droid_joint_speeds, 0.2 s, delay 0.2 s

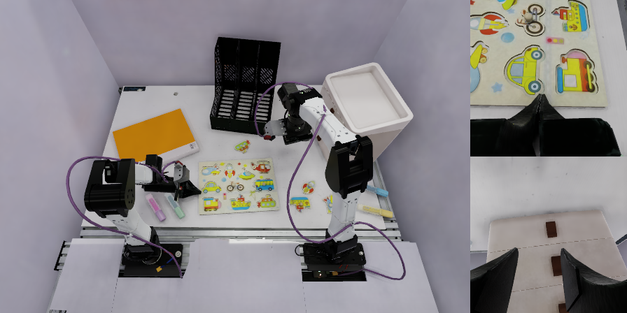R joints 19 115 103 -72 10 -82, 405 -232 137, 17 -13 -98, 97 19 14, 48. L joints 3 99 33 -21 73 81, 225 163 24, 6 -96 -29, -99 -9 11, 0. Camera -169 9 957, 51 2 -86, 0 -100 -2

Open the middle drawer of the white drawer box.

[-0.05, 0.05, 0.07, -0.01, 0.02, -0.06, 0.40, 0.01, -0.01, -0.02, 0.04, 0.00, -0.04, 1.00]
